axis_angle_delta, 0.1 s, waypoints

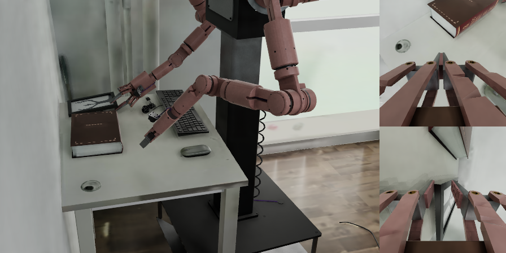R 440 -290 34, 87 6 -49, 49 -5 87, 33. L 439 206 103, 44 -48 -76, -73 -68 0, 0. Base. Head 0 52. Camera 765 1553 867, -30 -84 -45, -94 34 0

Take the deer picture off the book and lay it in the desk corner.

right position: -2.5 0.1 0.0; rotation: -0.03 -0.44 0.90 0.3; gripper: 3.6
left position: 0.0 0.0 0.0; rotation: -0.31 -0.67 -0.68 0.5
base: 0.0 0.0 0.0
head: 0.0 -0.4
